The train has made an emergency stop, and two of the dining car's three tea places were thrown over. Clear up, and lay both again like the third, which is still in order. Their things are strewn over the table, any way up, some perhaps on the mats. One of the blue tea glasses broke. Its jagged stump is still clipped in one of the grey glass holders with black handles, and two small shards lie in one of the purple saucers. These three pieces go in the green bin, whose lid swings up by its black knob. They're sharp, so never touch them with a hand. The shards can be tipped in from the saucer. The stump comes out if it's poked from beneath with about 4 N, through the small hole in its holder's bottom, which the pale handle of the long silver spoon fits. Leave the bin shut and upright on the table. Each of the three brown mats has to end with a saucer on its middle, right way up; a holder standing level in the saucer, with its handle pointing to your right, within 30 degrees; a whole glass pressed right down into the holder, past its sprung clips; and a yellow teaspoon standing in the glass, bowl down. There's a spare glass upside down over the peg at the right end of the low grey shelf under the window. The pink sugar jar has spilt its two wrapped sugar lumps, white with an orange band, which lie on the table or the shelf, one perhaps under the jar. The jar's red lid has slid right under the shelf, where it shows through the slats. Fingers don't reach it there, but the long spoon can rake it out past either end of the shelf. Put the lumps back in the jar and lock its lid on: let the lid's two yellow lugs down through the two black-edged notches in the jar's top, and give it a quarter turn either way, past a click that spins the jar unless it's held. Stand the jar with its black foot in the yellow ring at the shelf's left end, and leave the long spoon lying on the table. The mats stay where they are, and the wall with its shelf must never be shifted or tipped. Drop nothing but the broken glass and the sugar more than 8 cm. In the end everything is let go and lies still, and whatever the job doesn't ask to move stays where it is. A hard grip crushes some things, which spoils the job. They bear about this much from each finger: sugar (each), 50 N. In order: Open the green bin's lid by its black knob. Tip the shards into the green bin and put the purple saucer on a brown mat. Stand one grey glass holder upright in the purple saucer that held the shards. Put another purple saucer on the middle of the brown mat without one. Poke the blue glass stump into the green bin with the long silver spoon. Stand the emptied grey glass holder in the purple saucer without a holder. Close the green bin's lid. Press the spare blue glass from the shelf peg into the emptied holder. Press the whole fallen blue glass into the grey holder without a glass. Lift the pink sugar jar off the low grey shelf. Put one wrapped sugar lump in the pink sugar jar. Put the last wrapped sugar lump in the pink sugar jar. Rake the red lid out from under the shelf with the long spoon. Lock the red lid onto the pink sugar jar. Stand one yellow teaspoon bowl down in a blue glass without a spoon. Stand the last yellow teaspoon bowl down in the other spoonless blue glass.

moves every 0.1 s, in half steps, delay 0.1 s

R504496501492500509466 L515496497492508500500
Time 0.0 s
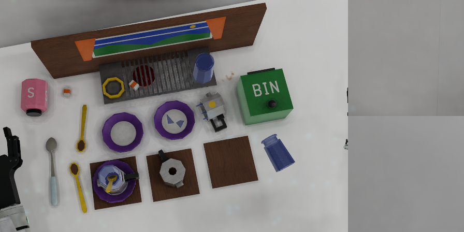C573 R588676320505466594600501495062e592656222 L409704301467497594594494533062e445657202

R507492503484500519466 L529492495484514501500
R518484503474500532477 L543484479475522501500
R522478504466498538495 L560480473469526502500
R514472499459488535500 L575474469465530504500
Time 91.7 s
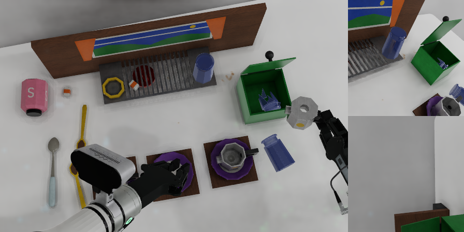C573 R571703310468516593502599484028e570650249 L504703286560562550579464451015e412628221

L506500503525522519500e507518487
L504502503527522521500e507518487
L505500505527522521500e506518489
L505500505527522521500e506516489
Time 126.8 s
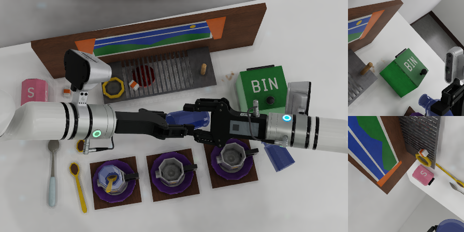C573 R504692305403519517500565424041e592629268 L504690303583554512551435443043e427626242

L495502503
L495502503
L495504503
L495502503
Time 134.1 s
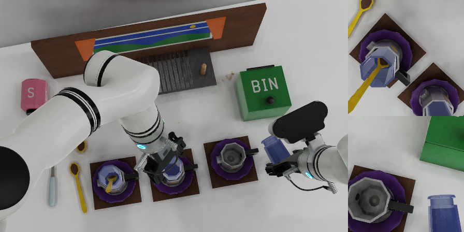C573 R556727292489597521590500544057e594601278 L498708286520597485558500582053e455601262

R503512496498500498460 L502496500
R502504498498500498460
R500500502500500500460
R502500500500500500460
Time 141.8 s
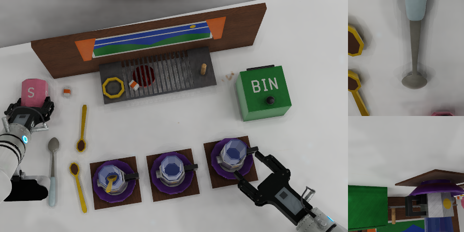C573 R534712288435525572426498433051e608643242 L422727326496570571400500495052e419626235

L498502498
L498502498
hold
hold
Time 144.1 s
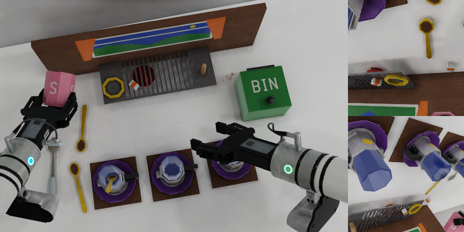C573 R510684297426557537434450444061e613604267 L445698320522548585402512518052e408626211

R458488527479486512500 L548494472512510492490
R452492519477488514500 L554480484519514487490e630624412
R428488525474484520500 L566466484529520487490e660630416
R420488536476488520500 L611458462533524467490e661610434
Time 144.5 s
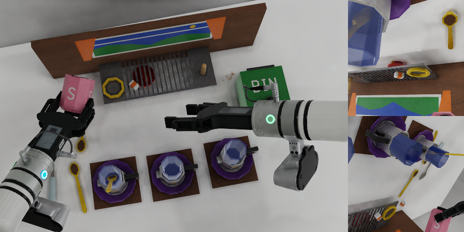C573 R499679305416552517448433448061e610612267 L454696316530541586405509529052e419642196

R433504510484490511500 L619448461537524466490e635574462
R446504508493496507500e451532509 L601452472532518469490e595544491
R471504501e475520501 L568474484522514478490
R488500498 L540484491517510487490
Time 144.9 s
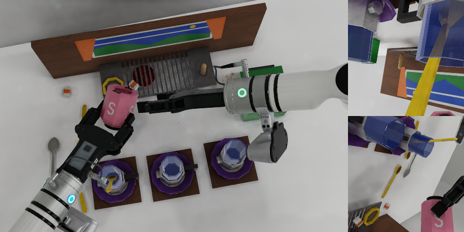C573 R487680309412547509455425452061e599621270 L475689309550516585414516548052e441656189

R496498499 L518490501507504493490
R496496499 L505492505
R498496500 L495496507
R498496500 L495498505
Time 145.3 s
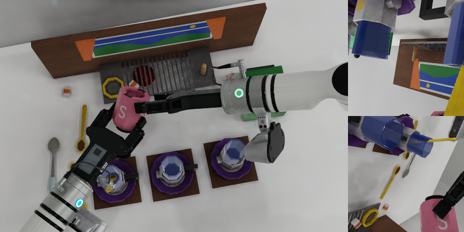C573 R487680309412546508456424452061e598622270 L479687307554509584416518552052e444657191

L495498505
L495498505
L495498505
L497498504
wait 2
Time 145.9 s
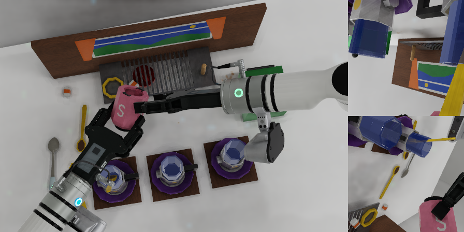C573 R487680309412546508456424452061e598622270 L479687308553509584416517551052e444657191

hold
R486508501500500498500
R469518502
R461524501500500498500
R461526501
R467520500
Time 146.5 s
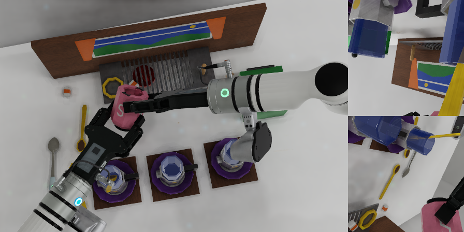C573 R481683310412547509455425453061e593623272 L479687308553509584416517551052e444657191

R476516498500500498500
R488508500500502498460
R496506497500500498460
R499502496500498500460
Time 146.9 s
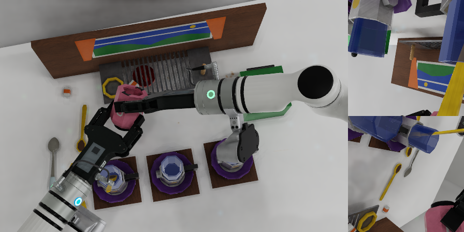C573 R477685311413548510453425453052e589624272 L479687308553509584416517551052e444657191

R499502496500498500460
R499502494500500500460
R499502496
R499502496
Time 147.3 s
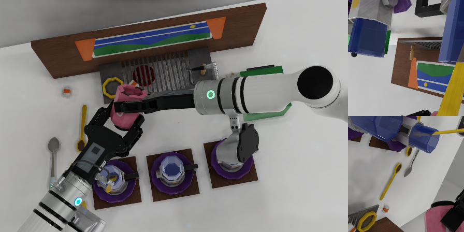C573 R477685311413548510453425452052e589624272 L479687308553509584416517551052e444657191

R499502496
R499500496
R499500496
R499500496
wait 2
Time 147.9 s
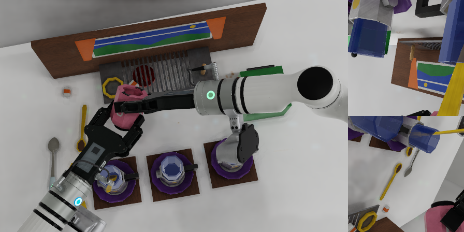C573 R477685311413548510453425452052e589624272 L479687308553509584416517551052e444657191

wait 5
L500500500502500500514
L500500500500500500511
L500500500500500498509
R504500513
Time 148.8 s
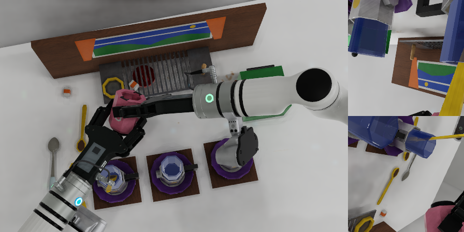C573 R476685308413548508454425453052e589625272 L479687308553509584416517551060e445657191

R504500511
R502498509
R501498504
L492498486
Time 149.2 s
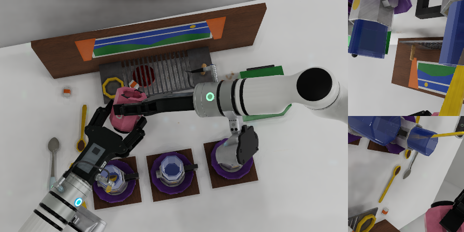C573 R477685310413548509454425453052e589625272 L479687308553509584416517551061e445657191

L483498472
R497506504513494496490 L470498456500500502500
R497514506526488493490 L461498446499502504500
R492524509541484489490 L453508457505516529500e437472488
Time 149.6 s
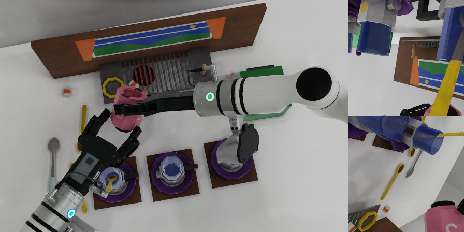C573 R477686310413549510454429447052e588625272 L476686302554508584416517552061e442656188

R488532510552480485490 L449516470511532551500e409462520
R486540510558476484490 L448520496515540564474
R484542509562474483490 L455524514516542568474
R488540510556478484490 L462522528516542568484
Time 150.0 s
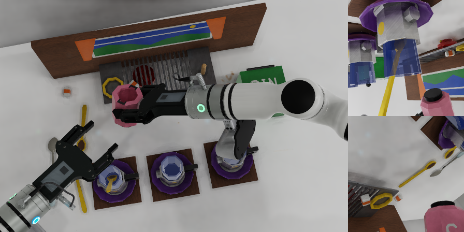C573 R475693313417552517459462417052e585628271 L467689298566523572430484569045e428649192

R488538508552480485490 L463524534514542568500
R491530504539484489490 L465524536514544568500
R494518501528488493490 L464522538516544568500
R496508501515494497490 L464520540516544568500
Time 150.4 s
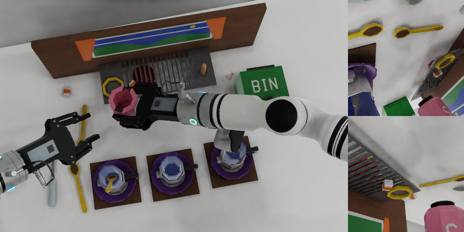C573 R473699315419553524470496405052e581632269 L460695304568549554470451582036e417639210

R498504500 L464520542516542568500
L463518544518542566500
L465518546518542566500
L465520546516540566500
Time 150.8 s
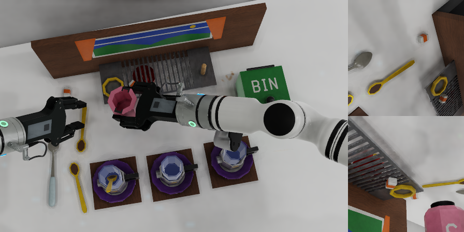C573 R473700315419553525471500404052e581633268 L454700311553574542523440576036e415629225

L465518548518542568500
L466520549518544566500
L468520549518544566500
L471528545516542564500
